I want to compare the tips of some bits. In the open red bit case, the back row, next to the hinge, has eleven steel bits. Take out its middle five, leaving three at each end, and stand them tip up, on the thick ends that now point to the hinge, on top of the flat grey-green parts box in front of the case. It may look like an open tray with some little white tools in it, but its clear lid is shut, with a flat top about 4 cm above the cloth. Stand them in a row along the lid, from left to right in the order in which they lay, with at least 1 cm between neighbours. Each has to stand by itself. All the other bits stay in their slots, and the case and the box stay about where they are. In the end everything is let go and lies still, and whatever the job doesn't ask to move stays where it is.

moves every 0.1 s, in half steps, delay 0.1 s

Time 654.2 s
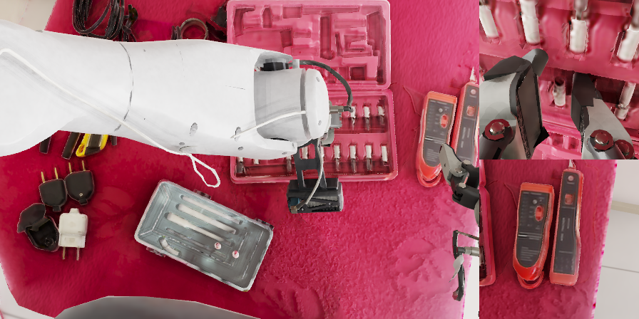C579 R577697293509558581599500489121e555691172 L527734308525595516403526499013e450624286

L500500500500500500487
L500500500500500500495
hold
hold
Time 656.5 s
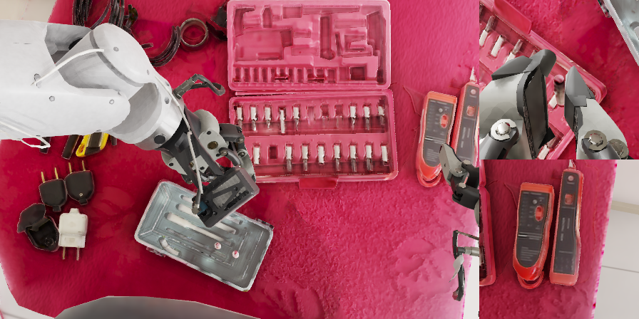C579 R577697293509558581599500489121e555691172 L502714283565570470429541443005e401621282

L452498452467484484496e434530462
L456502458467484484496e446532463
L476502476480488490496
L480504482480488490496
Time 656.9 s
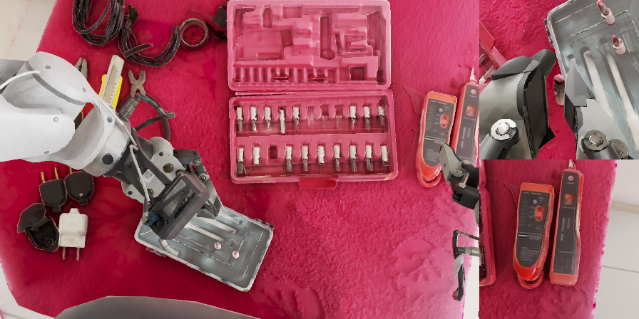C579 R577697293509558581599500489121e555691172 L494714274574556464439534428005e391626276

L484500478475488484496
L481508486481490492496
L485510487481490492496
L489504486478488489496
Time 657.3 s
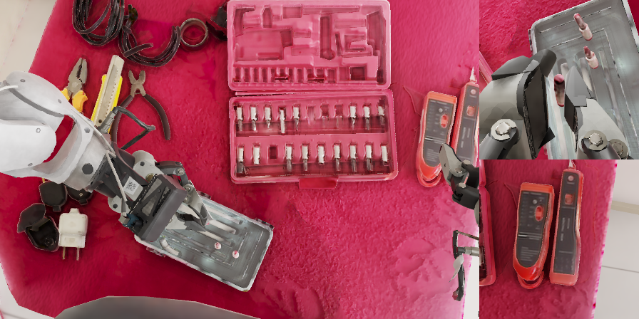C579 R577697293509558581599500489121e555691172 L492713271581544462447529420005e389629274

L485510487479488492496
L488510490482490490496
L492510493482490490496
L494512492481490492496
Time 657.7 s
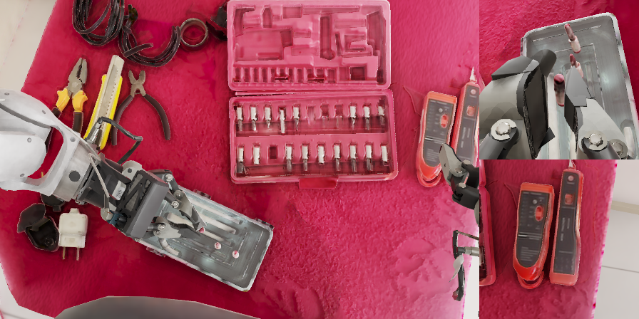C579 R577697293509558581599500489121e555691172 L490714269587532463455521413005e388633272

L497508491485492494496
L498510491480490490496
L500510494473486486496
L499510496482492490496
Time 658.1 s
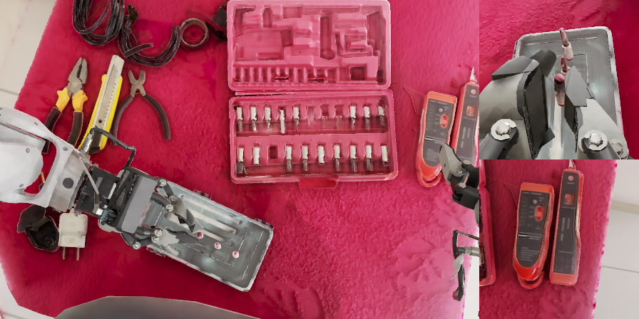C579 R577697293509558581599500489121e555691172 L489715267592519466463510408005e389637272

L501506498495498496496
hold
hold
hold
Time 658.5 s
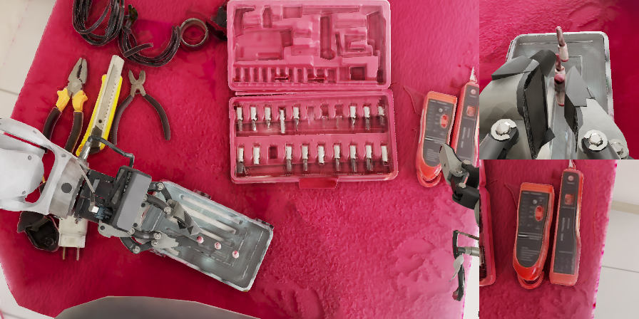C579 R577697293509558581599500489121e555691172 L489716267593517466464509407005e390639271

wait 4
L500504500
L500510500
L500508500
L500508500
L500508500
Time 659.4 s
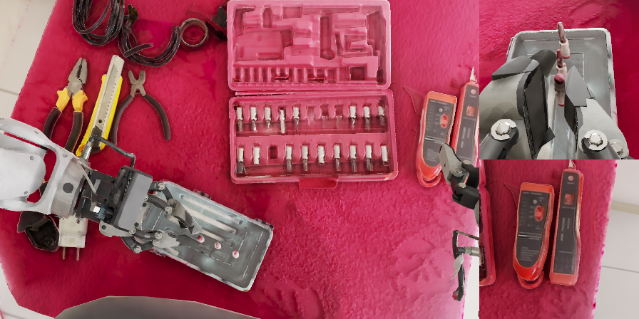C579 R577697293509558581599500489121e555691172 L489717267593517466464509407005e391640272

L498508499
L498506499
L500504500
L501504498
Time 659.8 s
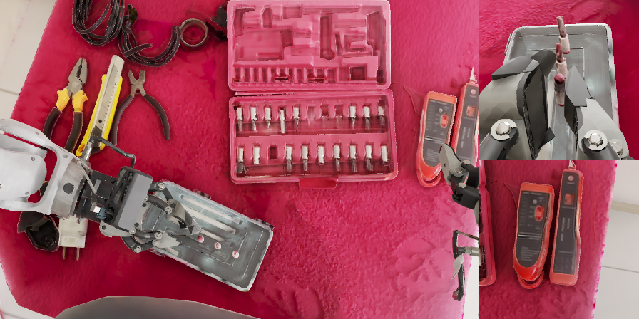C579 R577697293509558581599500489121e555691172 L489719267593517466464509407005e392641272

L500504500
L500506500
L500506500
L498508499
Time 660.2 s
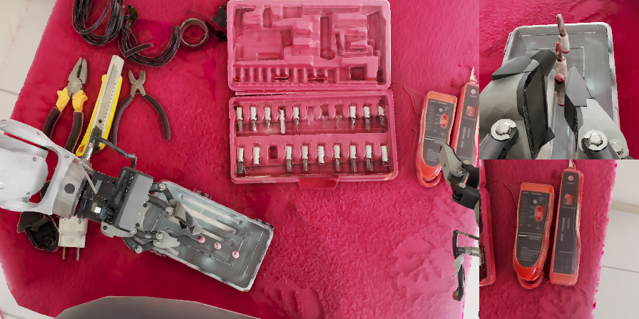C579 R577697293509558581599500489121e555691172 L490719267593517466464509407005e392641272

L500500500
L500500500500500500496
L498498501
hold
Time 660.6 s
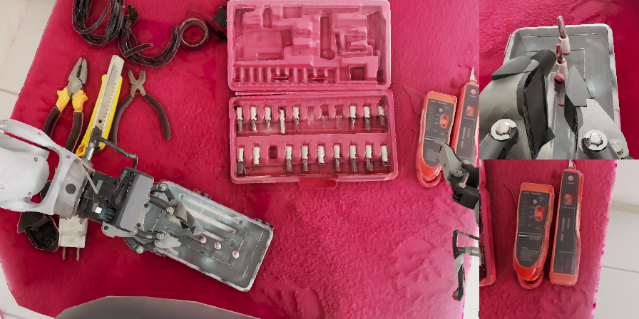C579 R577697293509558581599500489121e555691172 L490719267593516466464509407005e392642272

L498500499500500500514
L498500499500500500507
hold
hold
